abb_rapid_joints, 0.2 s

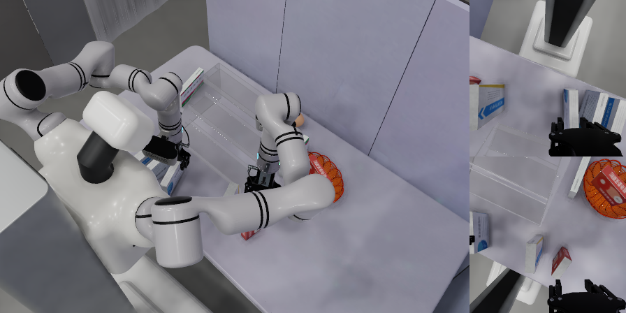R joints 58 82 -117 -85 -99 -107 209, 280 -202 191, -19 -3 -98, 40 -91 -5, 48. L joints -59 -104 127 97 120 103 -98, 240 76 121, -3 2 -100, -30 95 3, 38. Camera -189 -528 1315, 40 35 -85, 65 -76 -1
T_ROB_R: MoveAbsJ [57.5,81.7,-116.6,-84.9,-99.2,-107.1,209.4], vmax, fine, tool0;
T_ROB_R: g_MoveTo 47.5;
T_ROB_L: MoveAbsJ [-59.0,-104.0,126.7,97.5,119.9,103.5,-97.9], vmax, fine, tool0;
T_ROB_L: g_MoveTo 38.1;

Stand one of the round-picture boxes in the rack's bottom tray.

T_ROB_R: g_MoveTo 47.7;
T_ROB_L: MoveAbsJ [-58.2,-103.3,127.1,99.5,120.3,104.3,-99.1], vmax, fine, tool0;
T_ROB_L: g_MoveTo 38.7;
